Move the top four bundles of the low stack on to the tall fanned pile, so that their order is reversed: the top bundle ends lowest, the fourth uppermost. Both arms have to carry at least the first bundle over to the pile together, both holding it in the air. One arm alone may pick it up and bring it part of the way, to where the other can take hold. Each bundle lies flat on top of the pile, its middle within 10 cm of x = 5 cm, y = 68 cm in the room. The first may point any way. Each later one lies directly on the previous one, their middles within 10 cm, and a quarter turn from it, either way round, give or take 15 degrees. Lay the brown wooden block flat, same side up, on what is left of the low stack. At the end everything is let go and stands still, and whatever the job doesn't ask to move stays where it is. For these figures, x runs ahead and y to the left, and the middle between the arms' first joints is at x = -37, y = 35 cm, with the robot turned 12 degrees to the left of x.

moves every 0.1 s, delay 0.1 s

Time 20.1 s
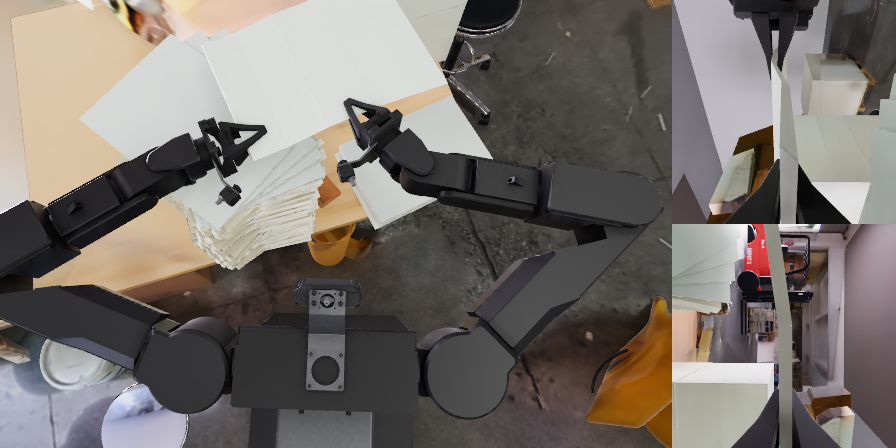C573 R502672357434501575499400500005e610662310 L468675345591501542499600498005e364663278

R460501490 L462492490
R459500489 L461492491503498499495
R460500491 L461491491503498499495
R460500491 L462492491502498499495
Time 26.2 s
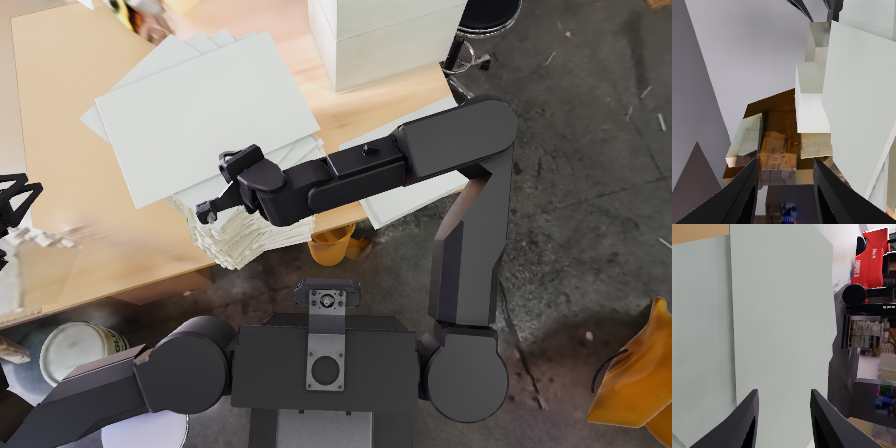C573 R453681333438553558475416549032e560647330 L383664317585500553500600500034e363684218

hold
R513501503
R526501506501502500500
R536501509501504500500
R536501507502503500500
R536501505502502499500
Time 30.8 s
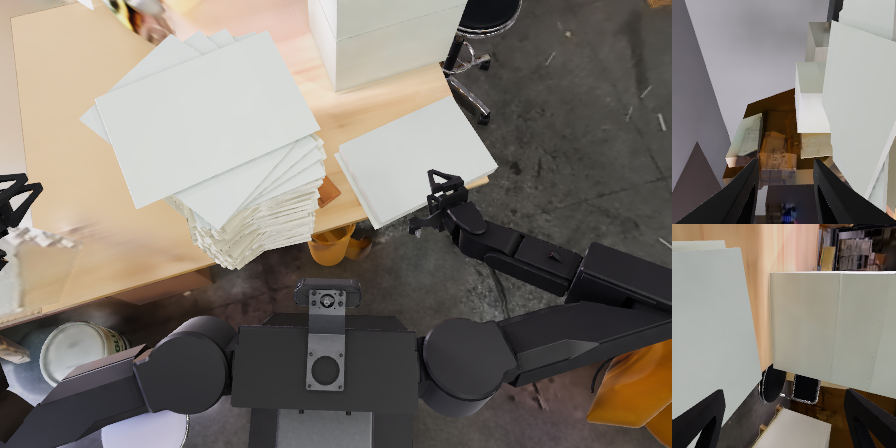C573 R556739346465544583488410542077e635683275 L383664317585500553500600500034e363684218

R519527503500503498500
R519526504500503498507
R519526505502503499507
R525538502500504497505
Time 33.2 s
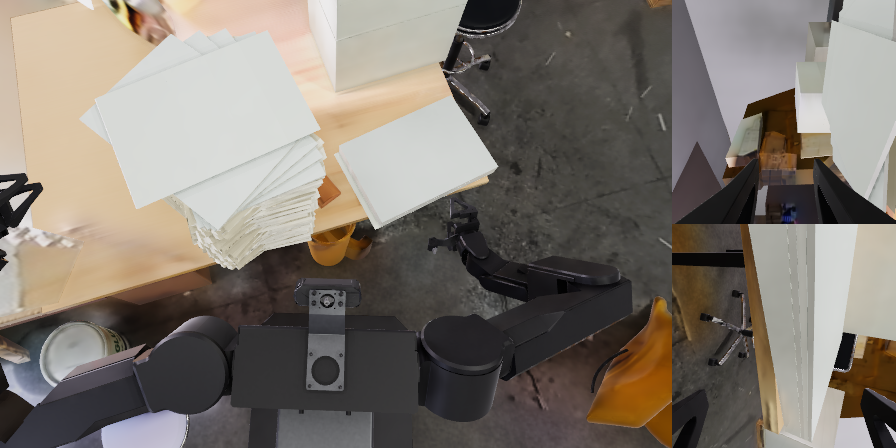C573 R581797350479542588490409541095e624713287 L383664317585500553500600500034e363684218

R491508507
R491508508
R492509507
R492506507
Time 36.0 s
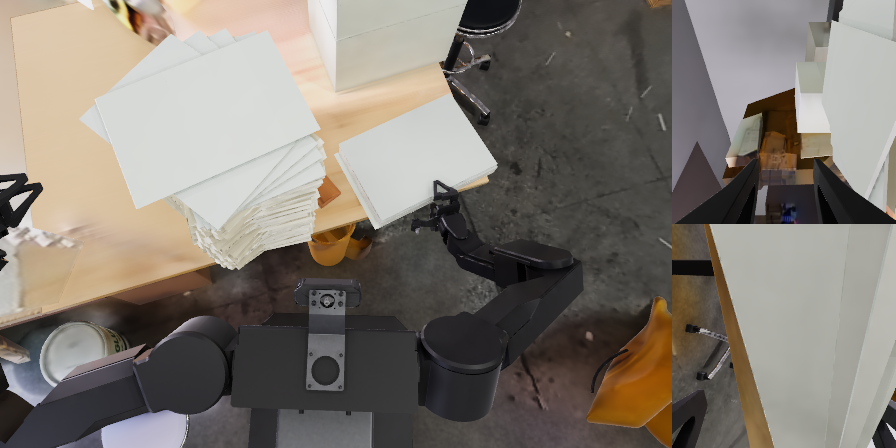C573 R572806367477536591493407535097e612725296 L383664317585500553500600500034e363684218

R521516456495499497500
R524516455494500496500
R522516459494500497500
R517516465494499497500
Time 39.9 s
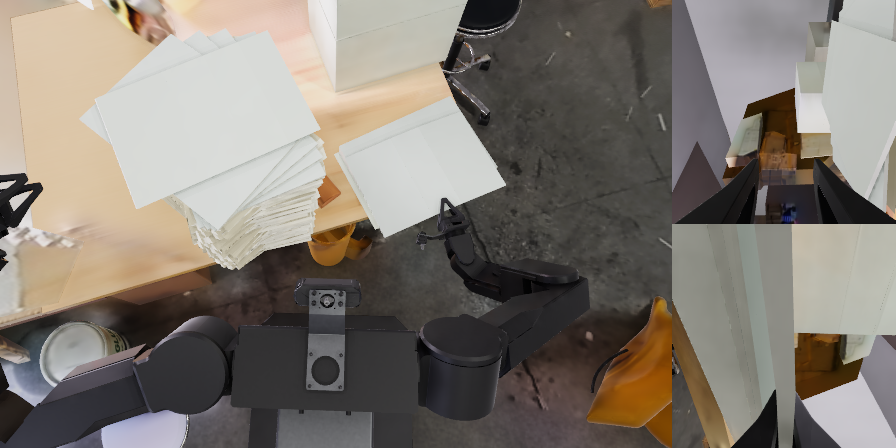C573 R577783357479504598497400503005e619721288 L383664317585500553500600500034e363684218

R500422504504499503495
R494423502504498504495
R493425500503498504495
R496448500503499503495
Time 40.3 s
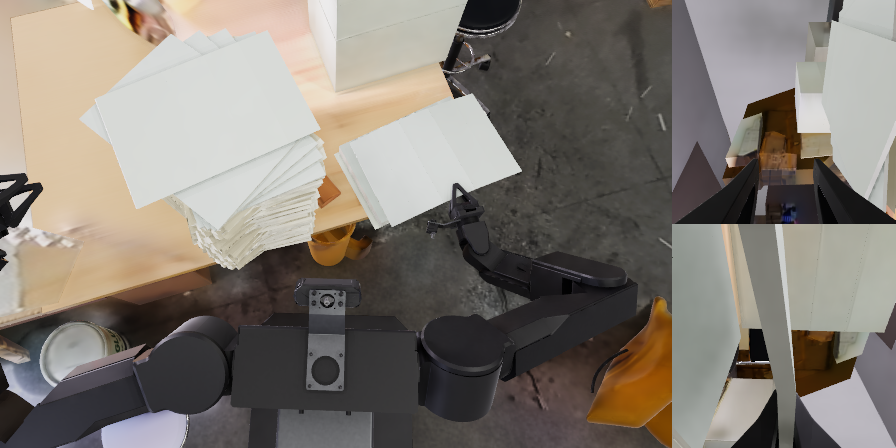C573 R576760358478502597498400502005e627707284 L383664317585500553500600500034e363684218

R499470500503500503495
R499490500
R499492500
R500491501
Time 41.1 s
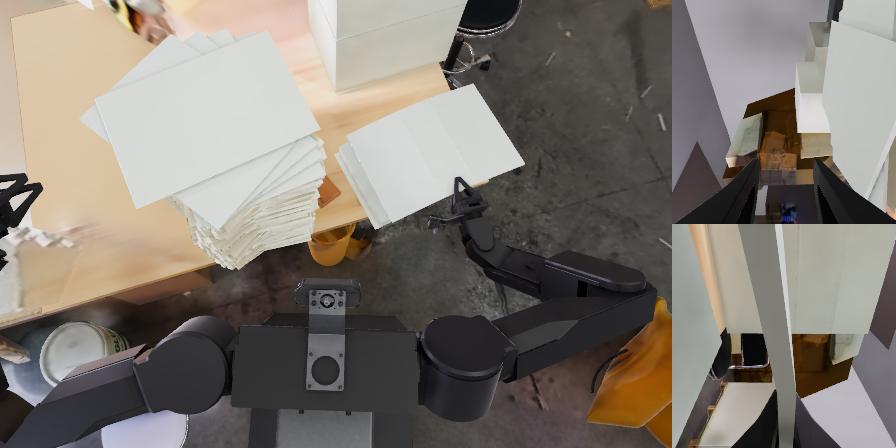C573 R576756358477501597500400501005e629702283 L383664317585500553500600500034e363684218

R501496501
hold
hold
hold
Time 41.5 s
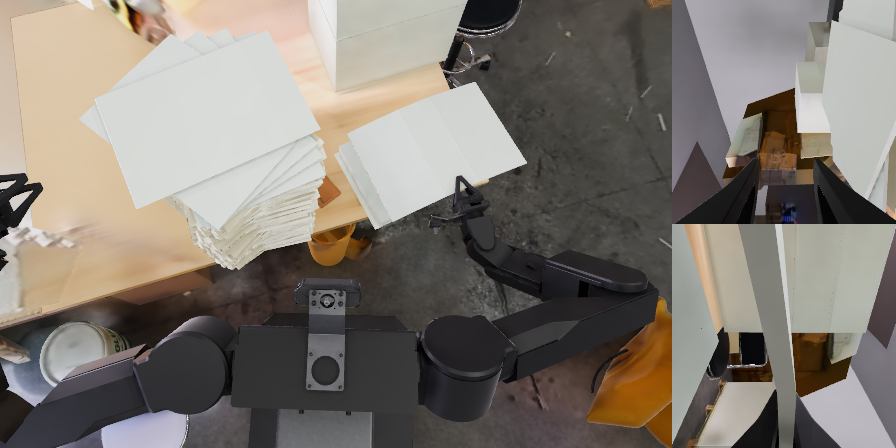C573 R576755358478500597500400500005e630700282 L383664317585500553500600500034e363684218

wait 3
R501487502500497500495
R502474504500495500495
R505451507502493500495
R504441508501490501495
R503434508502489501495
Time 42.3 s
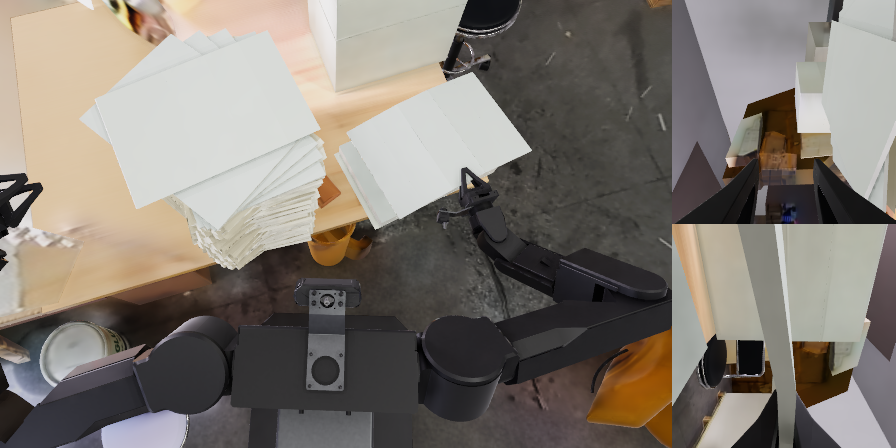C573 R578738361465502594499400502005e634690275 L383664317585500553500600500034e363684218

R503433508503489501495
R502435508502489501495
R503436508502490500495
R504434508503490500495
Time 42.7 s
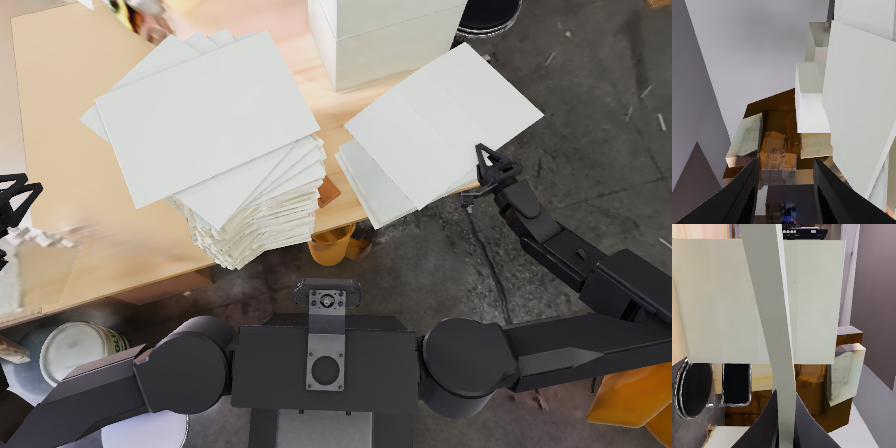C573 R579717363452503588499400502005e637679266 L383664317585500553500600500034e363684218

R504433509503490501495
R504434510503490501495
R505435511503490500495
R500437513502489500495
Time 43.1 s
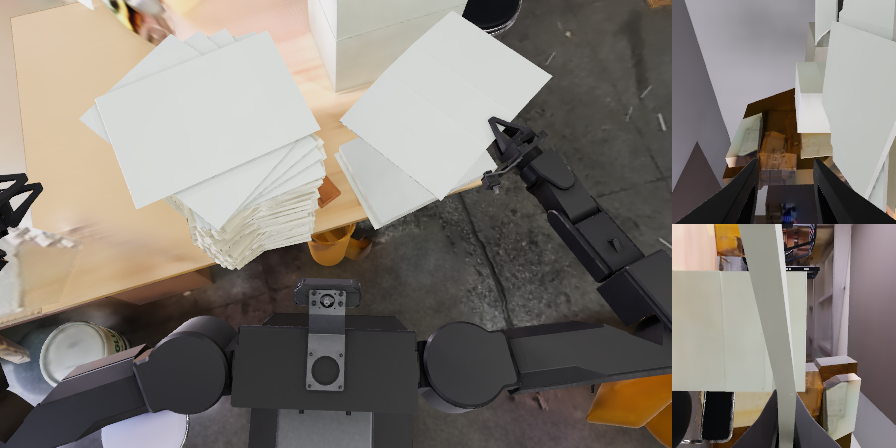C573 R577693365437502577499400502005e638673260 L383664317585500553500600500034e363684218

R494438516502488501495
R474446517502485501495
R455454516502482500495
R451473512501484500495
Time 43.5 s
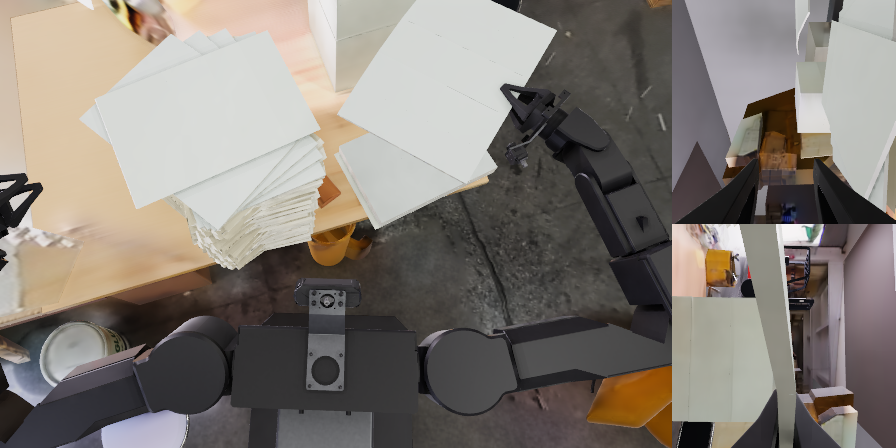C573 R571672369423502564498400500005e636670265 L383664317585500553500600500034e363684218

R457485510500488501495
R463494510499490501495
R475496509499494501495
R471497507500494501495
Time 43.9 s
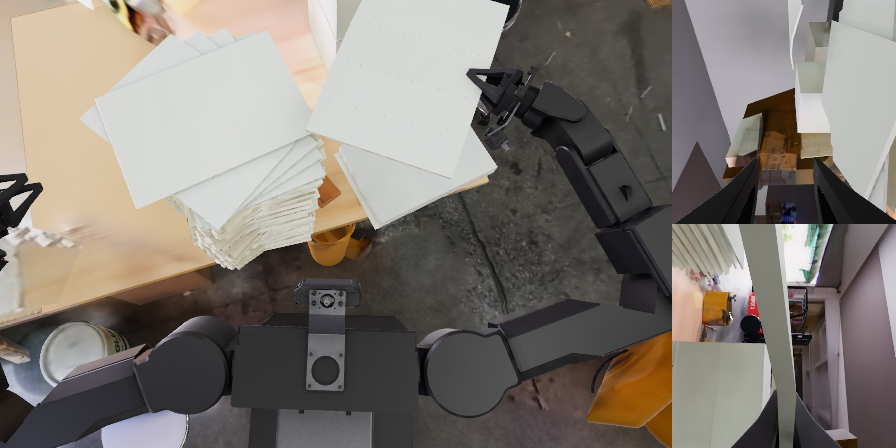C573 R555668370414501551498400499005e633668277 L383664317585500553500600500034e363684218

R467498506500492500495
R458500506499490500495
R467501506499493500495
R469502506499493500495
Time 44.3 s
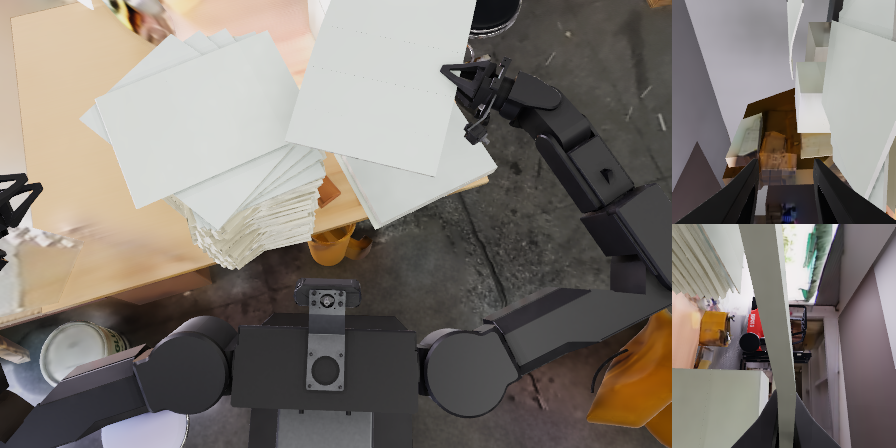C573 R543668371409502542498400499005e629667285 L383664317585500553500600500034e363684218

R467502507499493500495
R459503508499491500495
R465504505499492500495
R469506506499493500495
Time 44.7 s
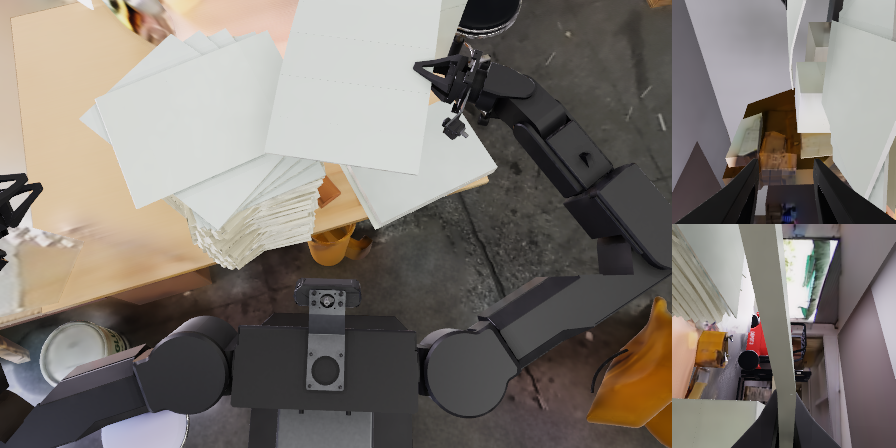C573 R531667371405501533498400498005e624666294 L383664317585500553500600500034e363684218

R468507508499494500495
R460508510498492500495
R465510505498493499495
R467511506498494499495
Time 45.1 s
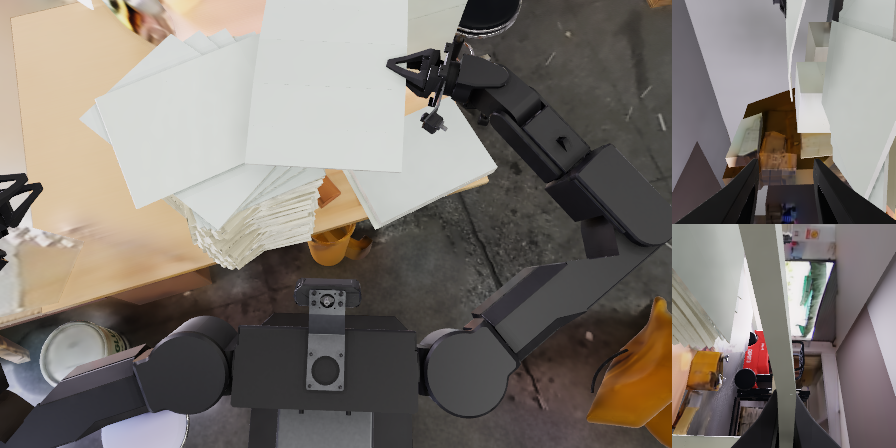C573 R518667372403501522498400497005e617665303 L383664317585500553500600500034e363684218

R467510508498493499495
R461510510498492499495e469496530
R465510506498493499495
R467509506498494499495
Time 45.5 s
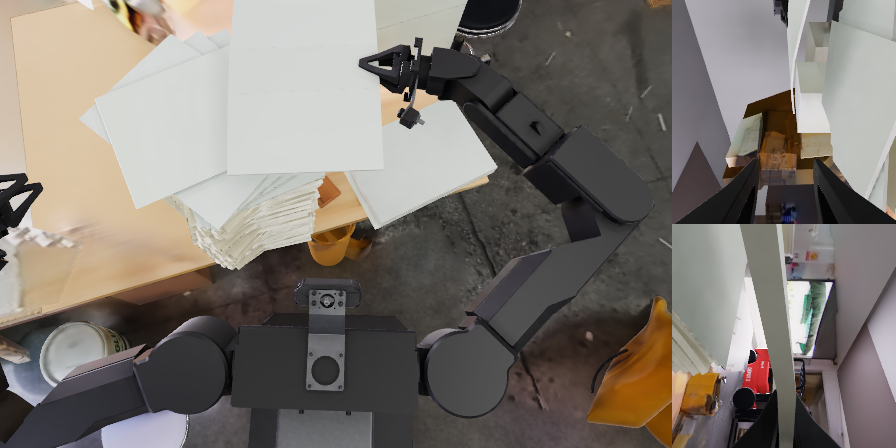C573 R507669373401503514497400498005e610664311 L383664317585500553500600500034e363684218

R467503508499494500495
R460503509499492500495
R466505505498493500495
R467506505498494500495
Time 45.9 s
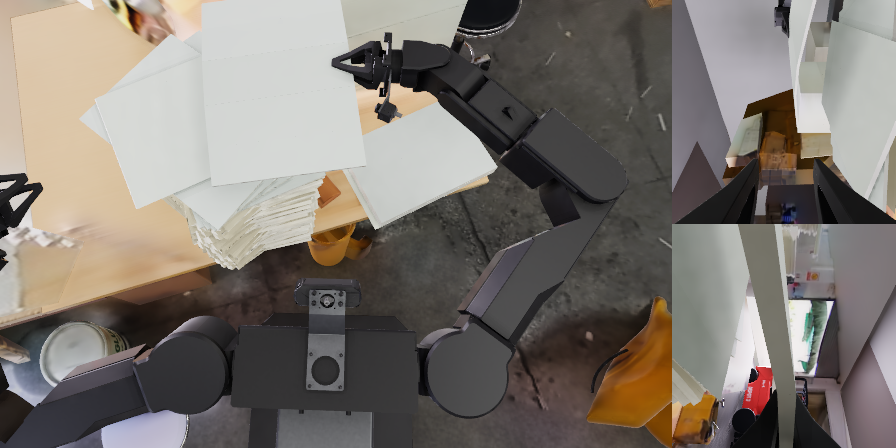C573 R494669374400502503497400498005e599663319 L383664317585500553500600500034e363684218

R467507508499494499495
R460508510499493499495
R465509506498494499495
R467509505498494499495
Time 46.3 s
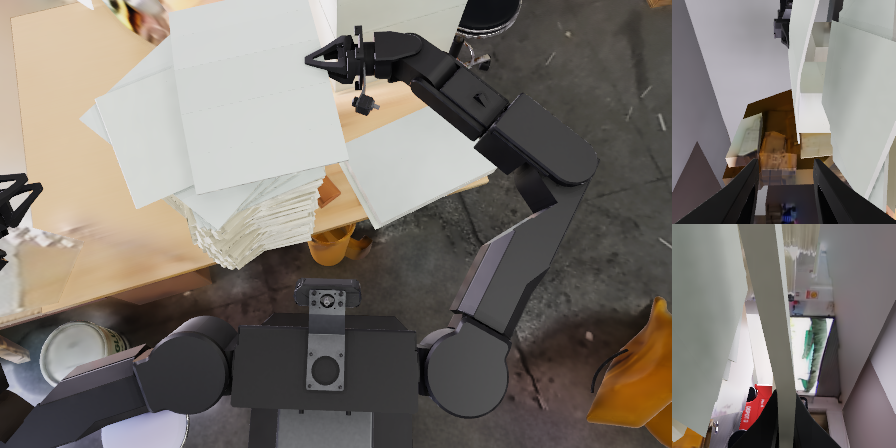C573 R483668375400503494497400497005e590663325 L383664317585500553500600500034e363684218

R467510508498494499495
R460511511498494499495
R467511506499495499495
R468516505499495497495
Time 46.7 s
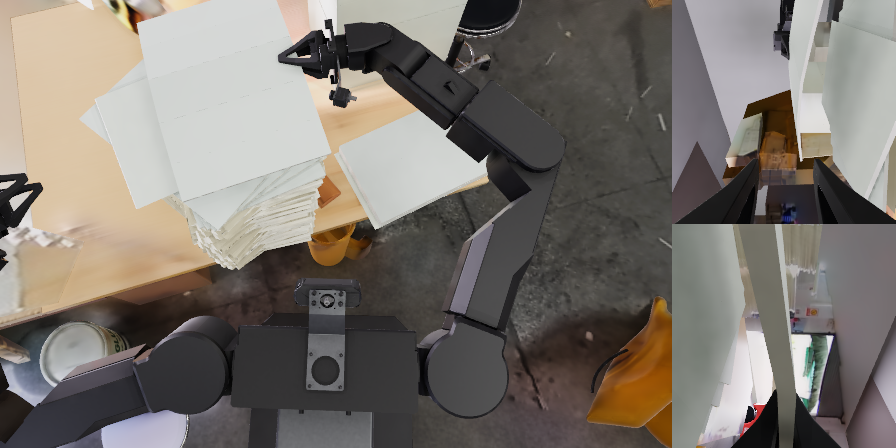C573 R471669375402504483497400496005e576662331 L383664317585500553500600500034e363684218

R468519507499494496495
R465520511500495496495
R467530505502495492495
R476540504503497488495e466498505
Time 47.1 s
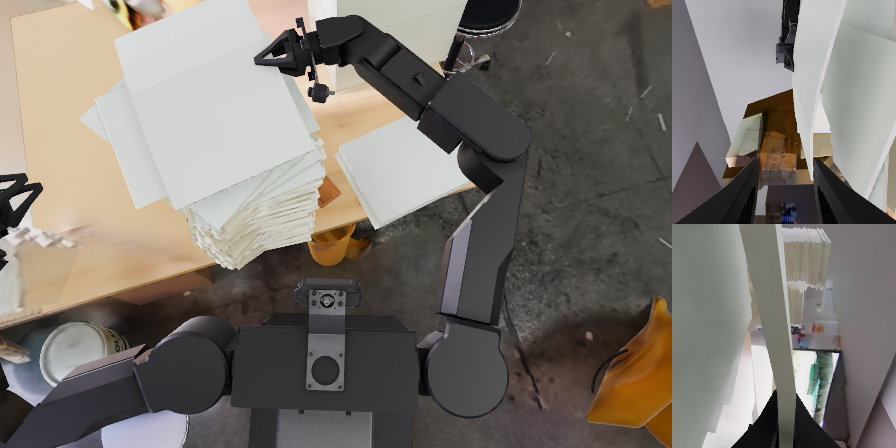C573 R461674377403510476491401492005e566662334 L383664317585500553500600500034e363684218

R488533507501500490495e479498502
R494522506504501489514
R496514503508500486508
R494518500509500482517
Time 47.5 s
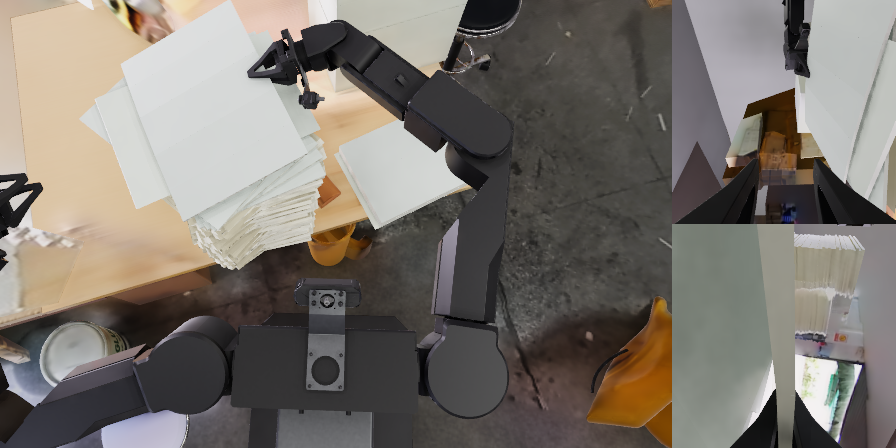C573 R460683379406527477476404486015e559659334 L383664317585500553500600500034e363684218

R492522499507500482509
R492526497507500481514
R491528497508500480509
R503519502504499488506
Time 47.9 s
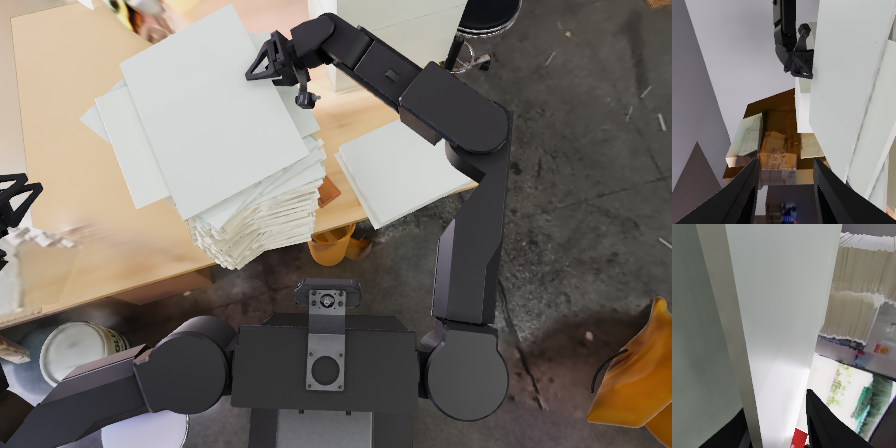C573 R460689379416551483454415476030e556652332 L383664317585500553500600500034e363684218

R514512508501499495500
R525510516
R531509521498503498500
R525509521498504498500
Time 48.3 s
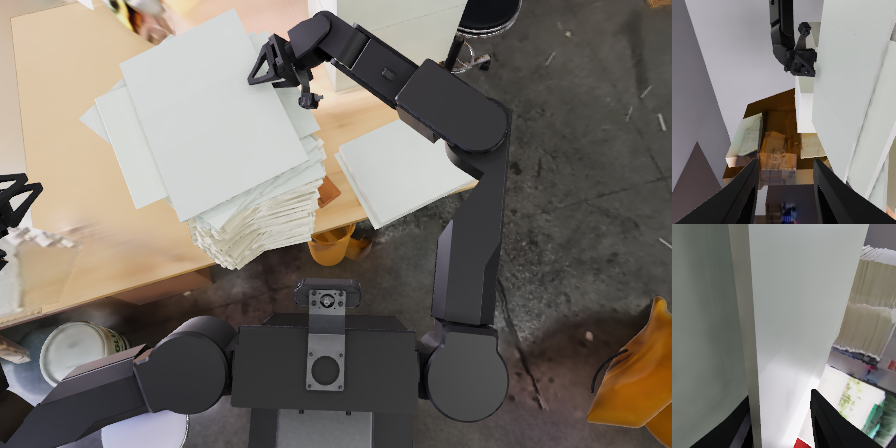C573 R466688381418553481452416472032e556649331 L383664317585500553500600500034e363684218

R517489517499504498500
R512470511499502498500
R507474509
R502490508
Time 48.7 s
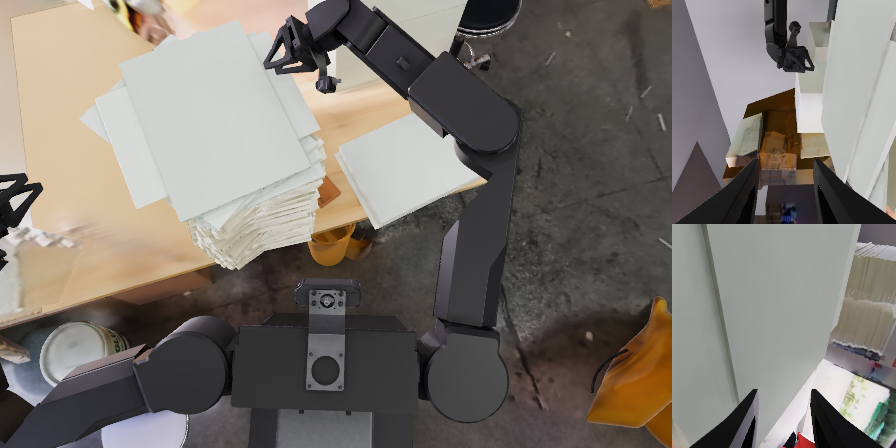C573 R470677383418554483452418471032e558646330 L383664317585500553500600500034e363684218

R499512503497502498500
R500519503496501498500
R499518502496501498500
R499518503496501498500
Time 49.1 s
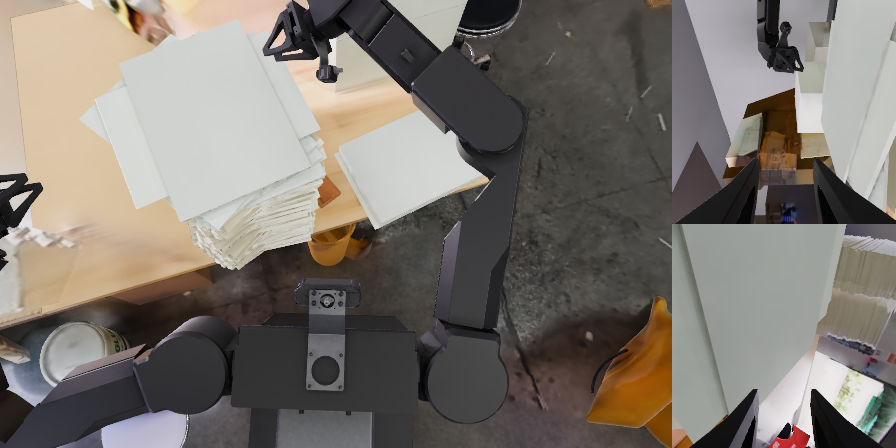C573 R471675384417554483452417471032e558644329 L383664317585500553500600500034e363684218

R500515503497501498500
R499508502
R498502499
R497501498
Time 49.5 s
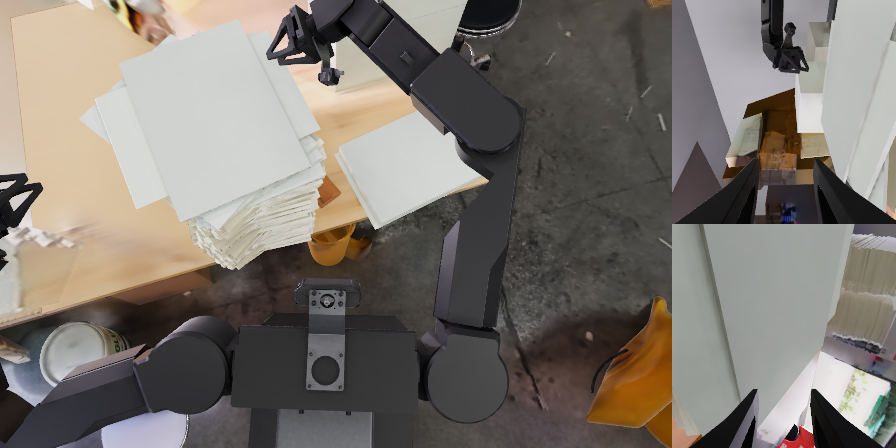C573 R471679385418555483450417474032e557645329 L383664317585500553500600500034e363684218

R498500499
R498500499
hold
hold
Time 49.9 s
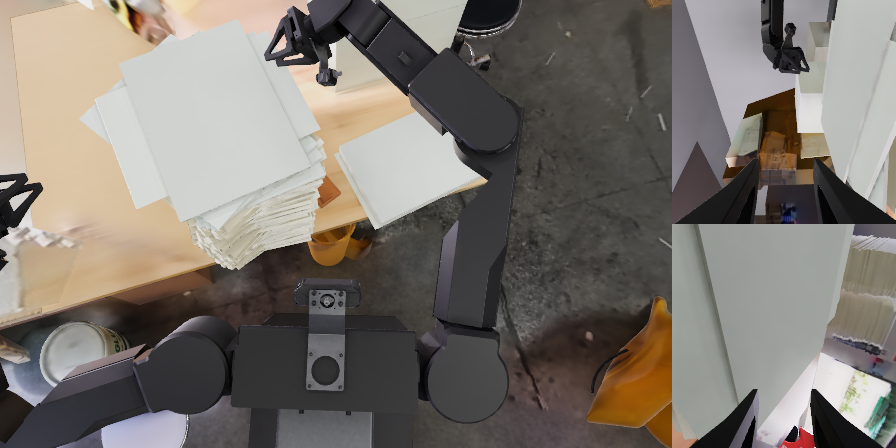C573 R470679385418554484450417475032e560645329 L383664317585500553500600500034e363684218

hold
R511500493500503501500
R521501485500505501500
R534501474499504501500
R539496476500506501500
R536496472500505501500
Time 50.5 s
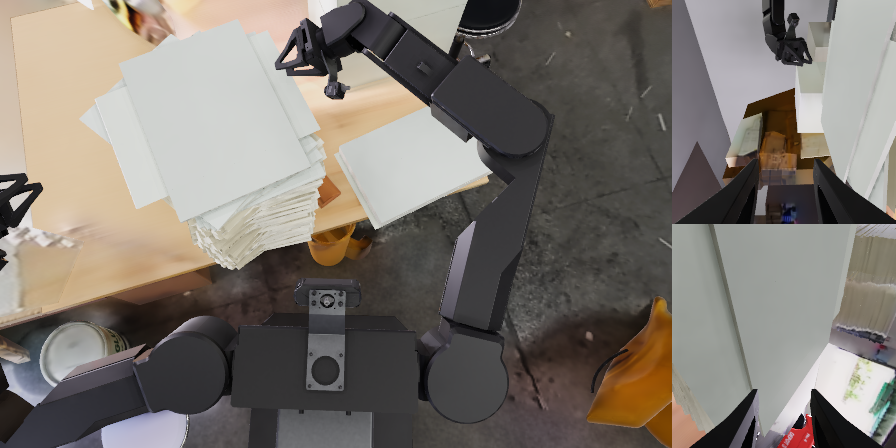C573 R481681378416553492449416481032e571644326 L383664317585500553500600500034e363684218

R522498477
R522499477499502501500
R527499477500505502500
R537497472500506502500
